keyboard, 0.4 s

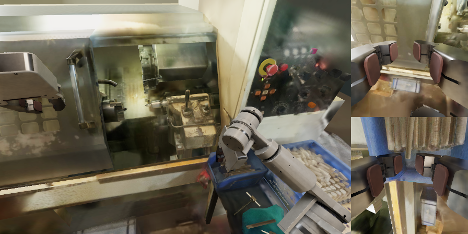R 240 728 548, 2 95 31, 11 30 -95, 36. L -407 300 449, -30 72 63, 93 8 35, 44. Base. Camera 806, 0 60 80, 100 0 0

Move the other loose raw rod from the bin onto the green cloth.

R> f3 w1 x1 L> x1
